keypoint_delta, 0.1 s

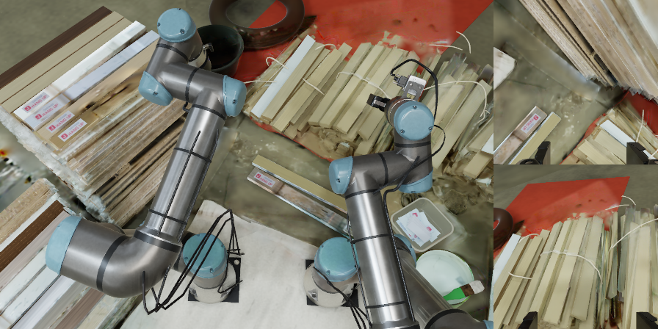R 373 972 801, 15 70 70, 92 15 -36, 88. L -127 945 854, 11 95 29, -16 -27 95, 71. Camera 1418, -2 84 54, 100 2 0

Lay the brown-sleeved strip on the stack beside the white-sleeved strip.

L502502500501498504502501495
